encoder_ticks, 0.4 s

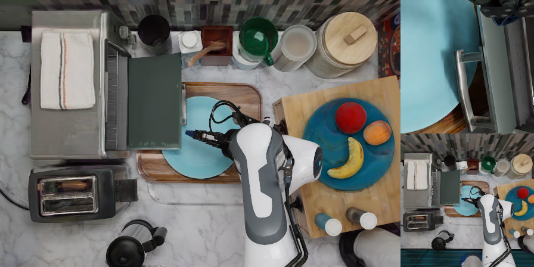R joints -20 12 10 -132 63 126 -43, 542 79 143, 20 73 -66, 17 63 76, 0. Camera 499 49 1082, 4 0 -100, -1 -100 0
1817,2188,2159,547,2767,3484,1559,0

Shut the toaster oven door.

1817,2264,2157,554,2788,3529,1495,0
